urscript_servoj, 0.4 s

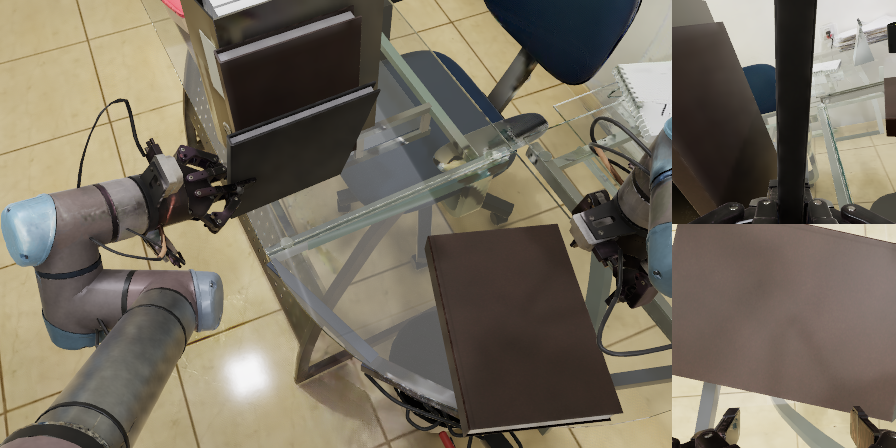R joints 50 -92 122 -121 -89 -305, 412 -476 125, 0 0 -100, 100 -8 0, 87. L joints 67 -42 84 -185 -134 -132, 731 -66 158, 25 -86 -44, -94 -12 -31, 18. Camera 204 -3 871, 48 -19 -86, -38 -92 -1
servoj([0.8737, -1.6004, 2.1348, -2.1053, -1.5591, -5.3216]) # right
rq_move(1) # right
servoj([1.1637, -0.7389, 1.4687, -3.2266, -2.3462, -2.3035]) # left
rq_move(204) # left

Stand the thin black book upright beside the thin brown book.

rq_move(0) # right
servoj([1.2037, -0.6810, 1.2823, -2.9625, -2.4395, -2.3723]) # left
rq_move(254) # left
